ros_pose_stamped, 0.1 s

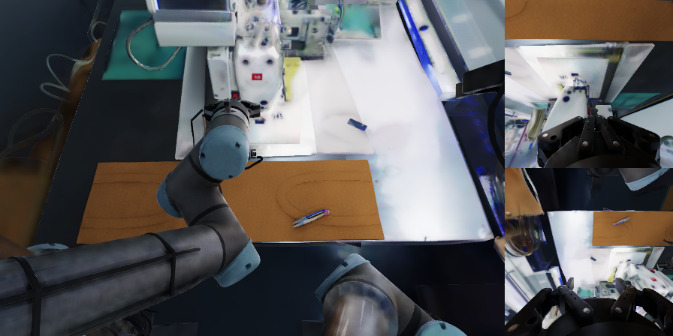R 372 -366 416, 48 0 -88, 0 100 0, 88. L 541 36 193, 82 0 -57, 0 100 0, 0. Camera 69 0 753, 46 -1 -89, -1 -100 1
right_pose: {position: {x: 0.3720, y: -0.3660, z: 0.4156}, orientation: {x: 0.000, y: 0.969, z: 0.002, w: 0.249}}
right_gripper: {position: 0.0876}
left_pose: {position: {x: 0.5408, y: 0.0356, z: 0.1929}, orientation: {x: -0.003, y: 0.886, z: -0.001, w: 0.463}}
left_gripper: {position: 0.0000}

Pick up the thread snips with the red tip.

left_pose: {position: {x: 0.5401, y: 0.0355, z: 0.1946}, orientation: {x: -0.002, y: 0.887, z: -0.001, w: 0.463}}
